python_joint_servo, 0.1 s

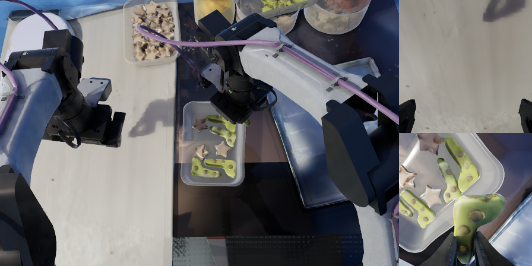R joints 27 120 98 -67 0 -8, 359 -69 106, 0 1 -100, 57 -82 -1, 14. L joints -5 108 86 -69 0 11, 346 218 134, -1 0 -100, -29 -96 0, 89. Camera -1 8 860, 41 1 -91, -14 -99 -8
right.servo_j([0.466, 2.094, 1.702, -1.173, -0.006, -0.145])
right.gripper.move(0.014)
left.servo_j([-0.090, 1.880, 1.504, -1.206, 0.000, 0.200])
left.gripper.move(0.089)

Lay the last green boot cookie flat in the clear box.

right.servo_j([0.529, 2.154, 1.802, -1.225, -0.001, -0.371])
right.gripper.move(0.012)
left.gripper.move(0.090)
